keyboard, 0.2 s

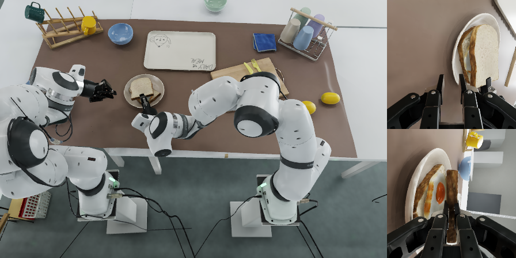R -230 1062 672, -36 24 90, -9 -97 22, 10. L -367 1046 674, 59 76 27, 69 -65 31, 24. Camera 1125, 1 90 43, 100 -1 0

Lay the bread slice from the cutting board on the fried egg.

R> x1 L> d1 r1 s1 x1
